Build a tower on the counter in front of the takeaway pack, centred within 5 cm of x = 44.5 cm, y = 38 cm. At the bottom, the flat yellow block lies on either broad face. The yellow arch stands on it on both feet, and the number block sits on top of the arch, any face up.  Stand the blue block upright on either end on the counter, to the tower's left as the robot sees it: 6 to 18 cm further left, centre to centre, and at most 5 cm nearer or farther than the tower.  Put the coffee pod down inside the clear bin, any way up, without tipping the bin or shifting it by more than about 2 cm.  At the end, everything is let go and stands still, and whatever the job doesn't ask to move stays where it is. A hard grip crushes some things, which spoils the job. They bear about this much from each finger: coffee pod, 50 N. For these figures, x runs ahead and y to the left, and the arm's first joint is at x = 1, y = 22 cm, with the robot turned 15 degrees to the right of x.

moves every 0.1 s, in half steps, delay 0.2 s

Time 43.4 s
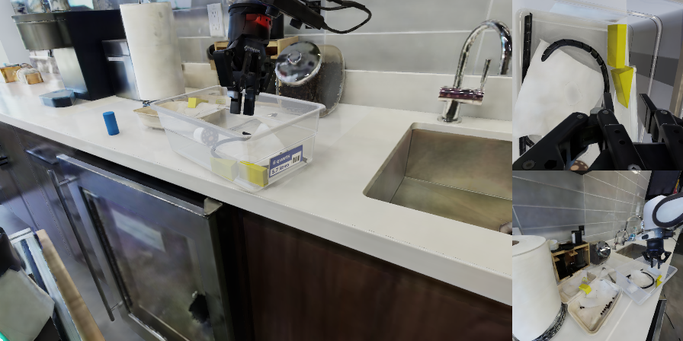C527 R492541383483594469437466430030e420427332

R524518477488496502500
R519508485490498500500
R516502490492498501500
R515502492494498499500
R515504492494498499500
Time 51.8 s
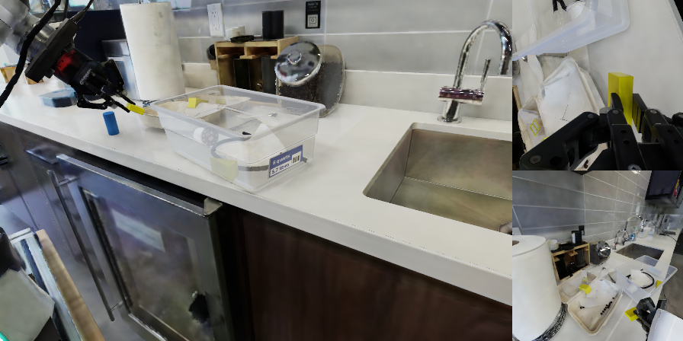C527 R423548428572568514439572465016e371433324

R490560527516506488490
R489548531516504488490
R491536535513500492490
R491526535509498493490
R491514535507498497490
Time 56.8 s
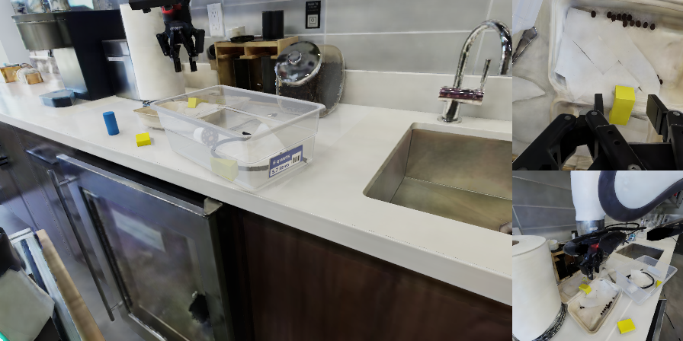C527 R451532473496600495409498541047e444446357

R503528537491512519500
R495526519490508511500
R491524505489504506500
R490522497490502502500
R493524495490502502500
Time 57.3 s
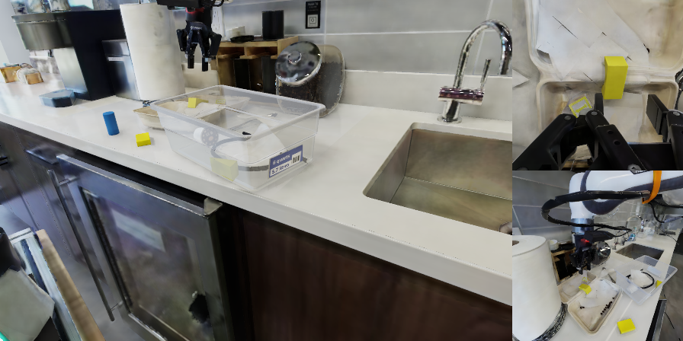C527 R454533482483598496413487548047e450458366

R493526493490502500500
R495526495492502501500
R496520497494502501500
R500510498
hold
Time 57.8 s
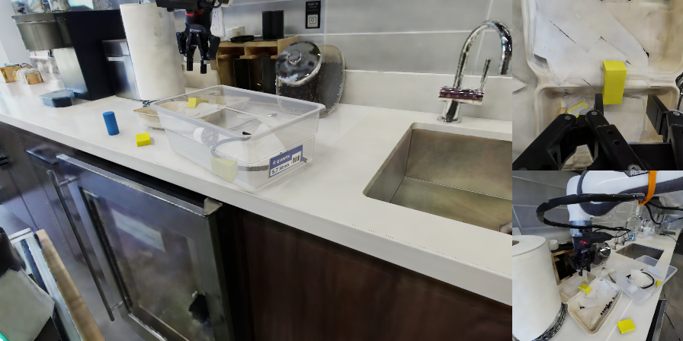C527 R453536481482598491414488549047e450459368

R504496499
R502494498
hold
hold
hold
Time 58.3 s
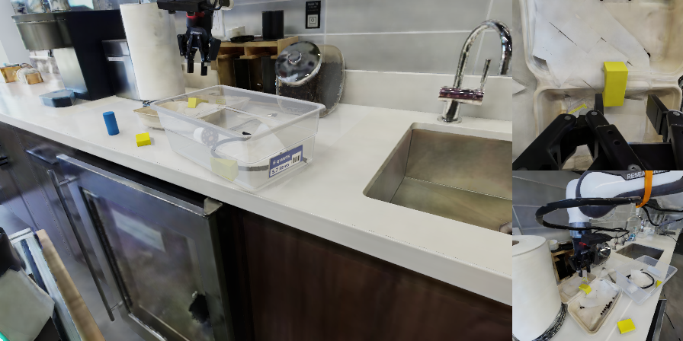C527 R454536481481598491414488550047e450460369

R496506497
R495514495
R491534493500496500500
R485554490
R483574489
R483588491502496500500
R485586490
R489578490
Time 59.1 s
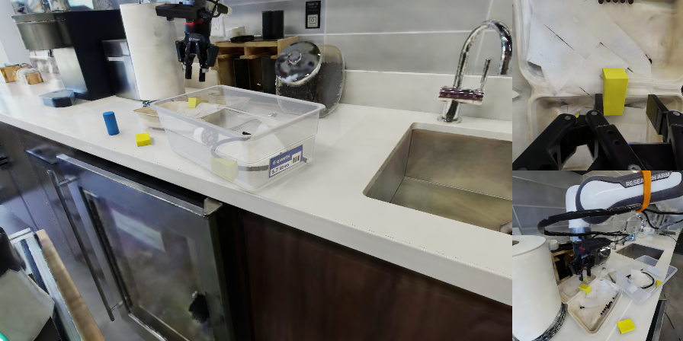C527 R450544480481597489413488548047e450461369

R493560493
R497546493
R501532496505498497500
R503522496505498497500
R504516499505498497500
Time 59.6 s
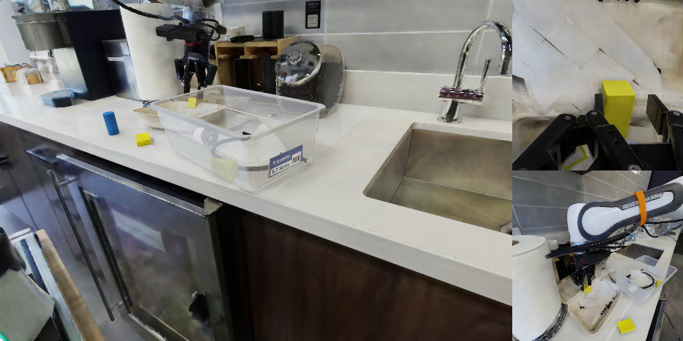C527 R448553479479597489413487548047e451463369

R506514499505498497500
R506514499505498497500
R506514499505498497500
R504512499
R503506496
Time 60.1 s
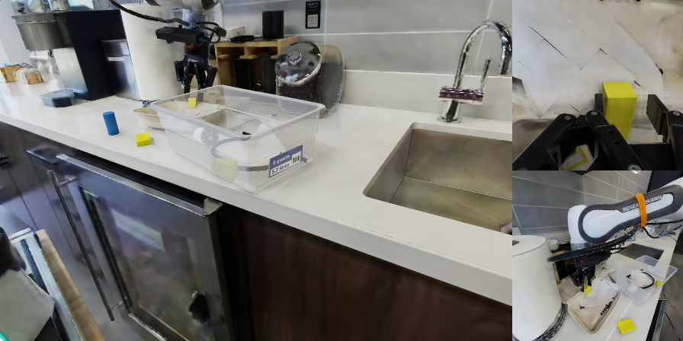C527 R449554479480597490413487547047e452463369

hold
R498496500
R498494500
R498494500
R500496498
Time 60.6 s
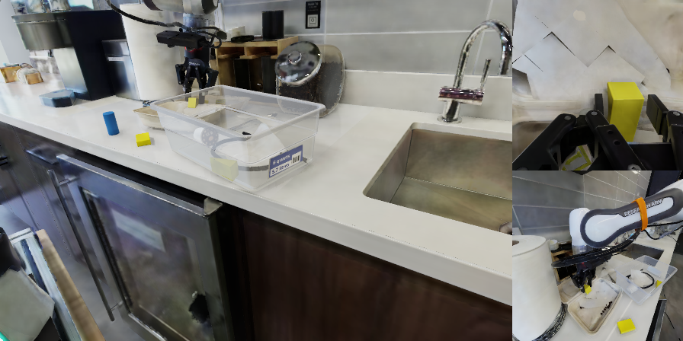C527 R449555479481598490413487547047e452463368

hold
R502498498
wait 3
R500498498500500500460
R500498498500500500460
R500500498500500500460
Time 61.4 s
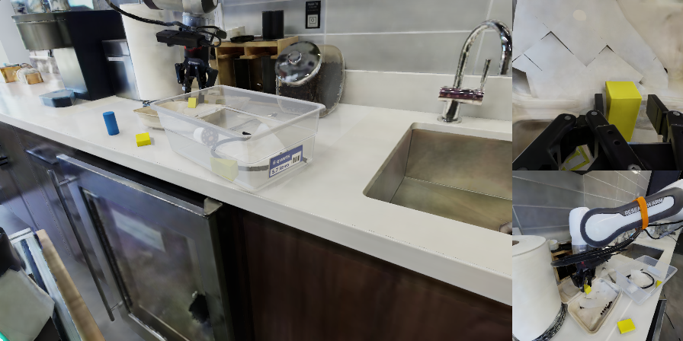C527 R449555479481598491413487547043e452462368

R500500498500500500467
R500500498500500500470
R500500498500500500470
R500500500500500500470
hold
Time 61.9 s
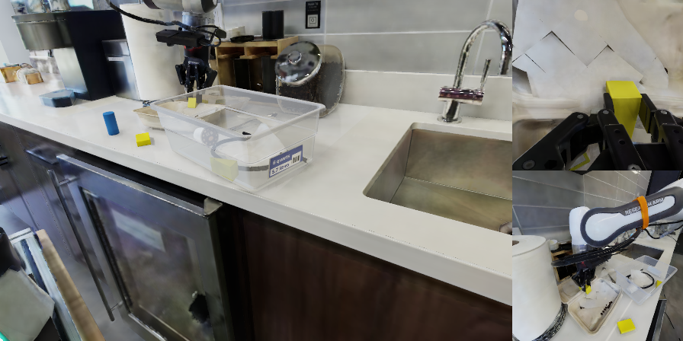C527 R449555478481598491413488547030e452461368

hold
R500494500
R500488500
R498468498
R495450495502496500490
R483434477506486499490
R470426459508476499490
R454434428515462496490
R445448409521450493490
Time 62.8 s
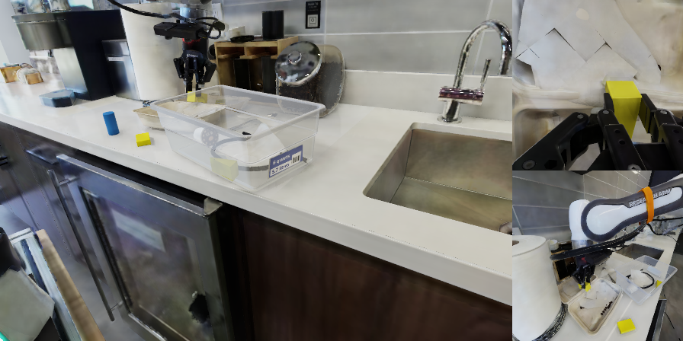C527 R448547478483598493410487542030e450457363

R438466391526442490490
R435478379528438488490
R436492373528438486490
R444500376527440484490
R465506408519458485490
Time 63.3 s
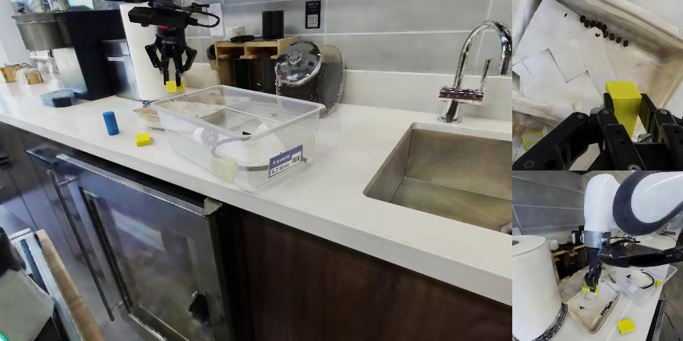C527 R435539463485599505401485505030e445442346

R466520416519460485490
R459522425524456487490
R450518432528454490490
R448514440529456494490
R455496463526464500490
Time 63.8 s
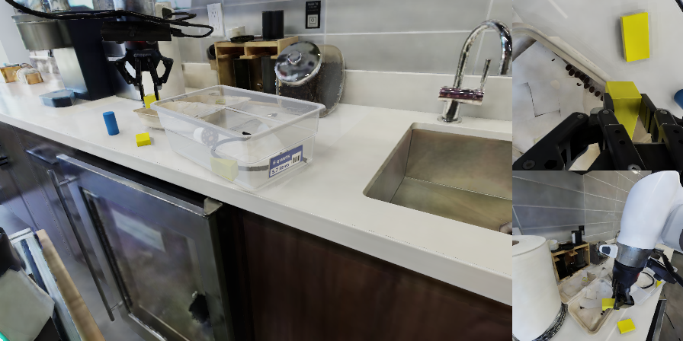C527 R427546442493599510403495475030e437432328

R462480484526472504490
R476464509521482505490
R486454524519490505490
R493450535517494505490
R498450540516496504490
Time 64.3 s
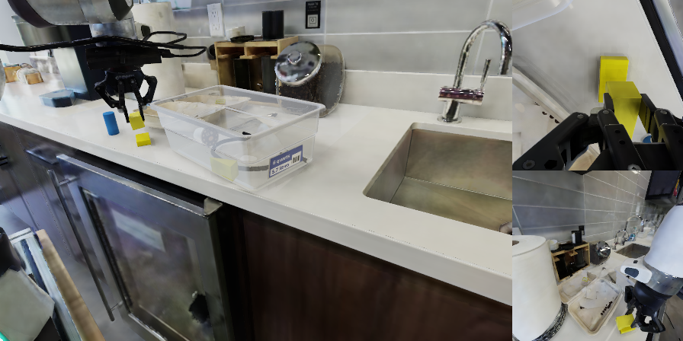C527 R421552431492599514408498460030e439433319

R500452538514496502490
R500454538514498502490
R503458535512498502490
R504468525508500501490
R506482515
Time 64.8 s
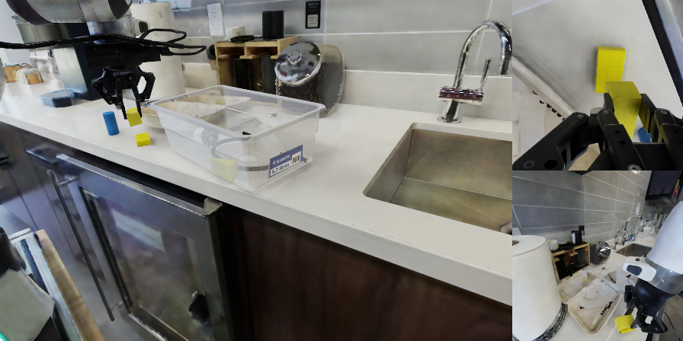C527 R420549434491598519409499459030e441433317

R503494505
hold
R501504496
R501504496
R501504496
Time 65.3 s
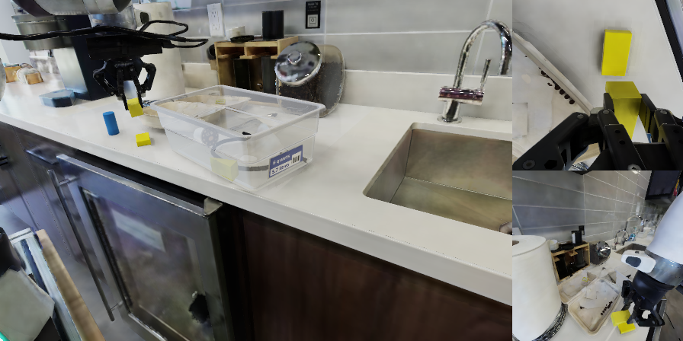C527 R421546437490597521409500459030e442434316

R501504496
R500504498
hold
hold
hold
R500506498
